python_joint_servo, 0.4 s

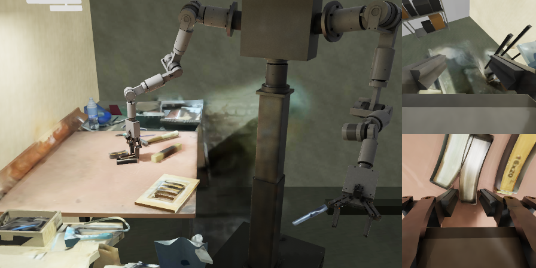R joints 73 -73 -42 -58 34 68 -26, 253 -755 35, -1 0 -100, -30 -95 1, 43. L joints 78 96 -99 -81 11 44 -17, 694 485 219, 74 0 -67, 2 -100 2, 74. Torso joints 440. Base. Head -17 60. Camera 1685 570 852, -80 -49 -34, -52 85 0
right.servo_j([1.277, -1.270, -0.738, -1.015, 0.588, 1.186, -0.454])
right.gripper.move(0.043)
left.servo_j([1.364, 1.670, -1.720, -1.409, 0.185, 0.761, -0.302])
left.gripper.move(0.074)
torso.move(0.440)
base.move(0.000, 0.000, 0.000)
head.move(-0.300, 1.048)

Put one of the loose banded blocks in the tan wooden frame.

right.servo_j([1.295, -1.265, -0.738, -0.964, 0.592, 1.160, -0.480])
right.gripper.move(0.038)
head.move(-0.298, 1.047)
